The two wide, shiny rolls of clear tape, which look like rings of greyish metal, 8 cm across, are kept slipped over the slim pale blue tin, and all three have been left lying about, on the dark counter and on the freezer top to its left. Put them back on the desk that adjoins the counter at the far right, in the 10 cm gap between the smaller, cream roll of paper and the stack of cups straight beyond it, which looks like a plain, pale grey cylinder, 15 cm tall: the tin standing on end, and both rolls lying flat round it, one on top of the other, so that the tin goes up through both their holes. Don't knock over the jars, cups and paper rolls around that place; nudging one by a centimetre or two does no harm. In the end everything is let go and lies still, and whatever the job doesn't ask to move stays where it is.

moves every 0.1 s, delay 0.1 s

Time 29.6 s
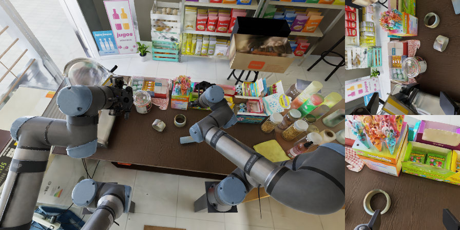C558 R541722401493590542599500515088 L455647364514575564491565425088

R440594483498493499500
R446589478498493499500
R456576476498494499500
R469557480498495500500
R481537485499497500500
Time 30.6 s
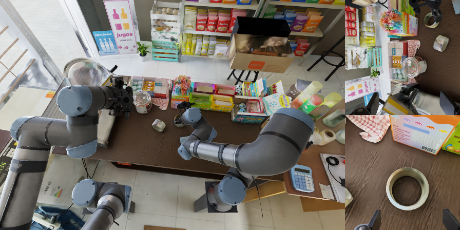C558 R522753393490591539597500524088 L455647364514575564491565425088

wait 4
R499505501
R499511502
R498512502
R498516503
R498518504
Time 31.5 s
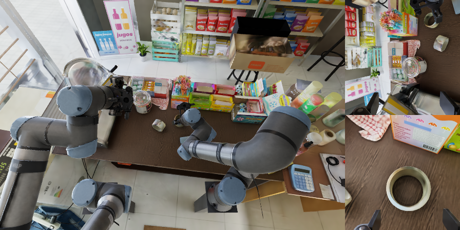C558 R522755393490591539597500524088 L455647364514575564491565425088

R498517504
R498517507
R497518509
R497514508
R496512511
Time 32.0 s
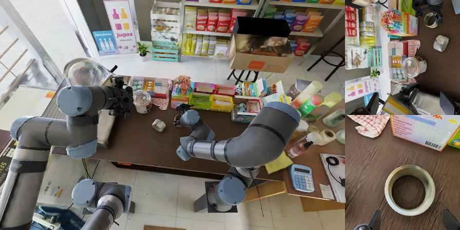C558 R521761395491591539597500523088 L455647364514575564491565425088

R496511512
R496510515
R496510517
R496510518
R496510519
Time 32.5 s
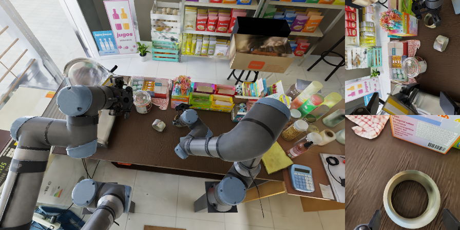C558 R520764399491591539597500523088 L455647364514575564491565425088

R496509518
R496508517
R497506514
R497505511
R498503508
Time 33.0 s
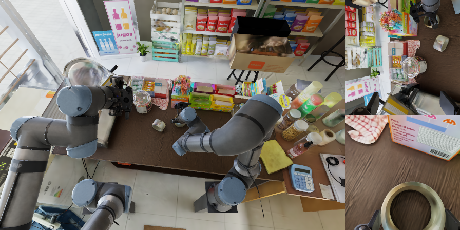C558 R519767403491591539597500523088 L455647364514575564491565425088

R499501505
R499500503500500500460
R499499502500500500460
R499499501500500500460
hold
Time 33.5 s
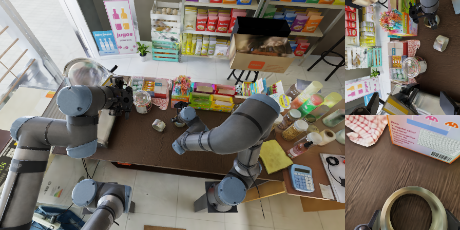C558 R518767404491591539597500523082 L455647364514575564491565425088

R500500500500500500460
R500500500500500500460
R500500500500500500460
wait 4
R500495500
R500490500
R500484500
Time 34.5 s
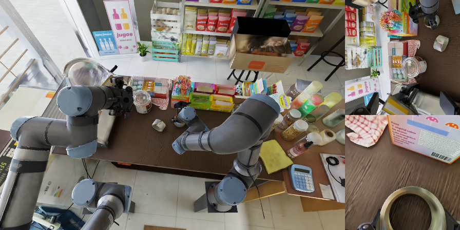C558 R518767404491592539597500523082 L455647364514575564491565425088

R500479500
R500480500
R500478500
R500477501
R500479501
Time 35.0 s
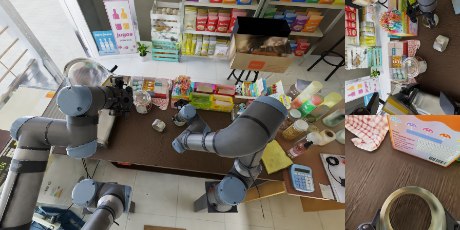C558 R518761404491592539597500523082 L455647364514575564491565425088

R500484501
R500489500
R500493500
R500496500
R499498500
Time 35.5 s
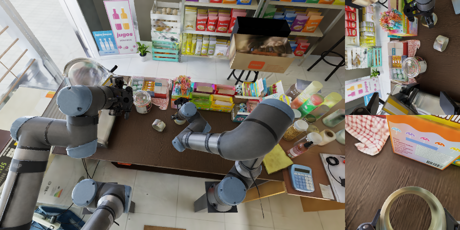C558 R519758404491592539597500523082 L455647364514575564491565425088

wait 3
R506498501499501501490
R523494502497504502490
R549488503494510504490
R577481502491516506490
R603473497488522509490
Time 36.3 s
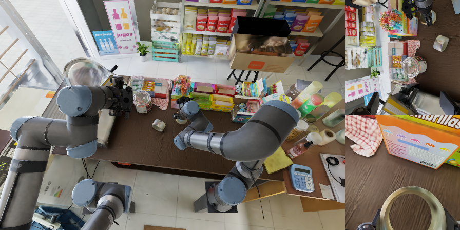C558 R525755405491593537598502519082 L455647364514575564491565425088

R623466488486527513490
R599472487489522511490
R604468478489524513490
R604465468490526514490
R606462459490527516490
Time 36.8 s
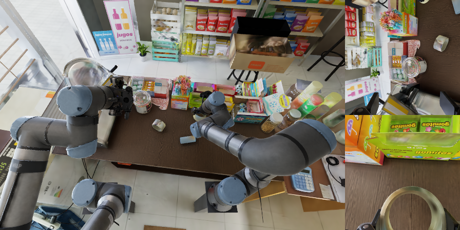C558 R558746403488596527599514493082 L455647364514575564491565425088

R601461454491528516490
R586465454493525515490
R564472462495519512490
R541482474497513508490
R524489484498507505490
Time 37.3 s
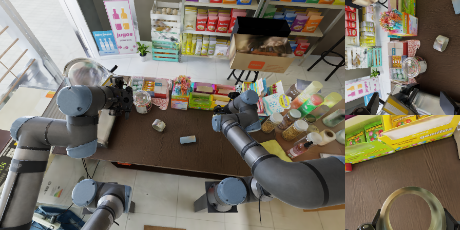C558 R584736392480595523591527467082 L455647364514575564491565425088

R512495492499504502490
R506498496
R503499498
hold
hold
